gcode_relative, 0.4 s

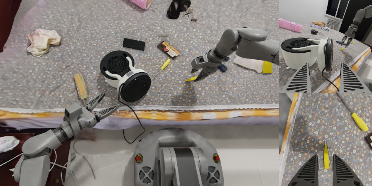R 617 -103 61, 3 11 -99, 98 21 5, 49. L 439 375 160, 65 -65 -38, -62 -75 23, 99. Camera 231 214 822, 35 2 -94, -1 -100 -2

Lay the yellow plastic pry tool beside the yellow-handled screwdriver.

T1 G91 G1 X7.4 Y-10.4 Z-20.7 A0.3 B-0.2 C2.8 S48.9
T2 G91 G1 X0.0 Y0.0 Z0.0 A0.0 B0.0 C0.0 S99.9
